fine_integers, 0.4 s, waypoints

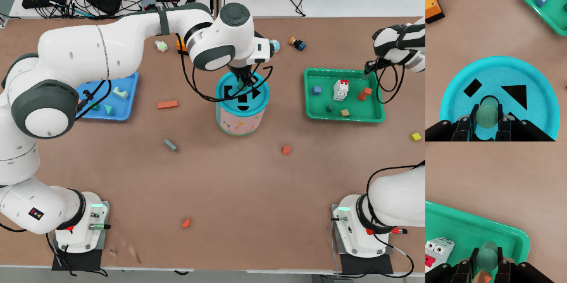R 587 -647 103, 21 5 -98, 24 -97 0, 30. L 441 -84 237, 14 -15 -98, -73 -68 0, 30. Camera -98 3 1024, 36 2 -93, 1 -100 -2
58691,-64733,10257,-30778,-3742,-3287,2987,44119,-8390,23699,27917,-12157,2925,2976

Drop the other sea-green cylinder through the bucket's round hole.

58782,-64745,10237,-30751,-3762,-3243,44,44226,-8455,23236,27908,-12204,2949,2
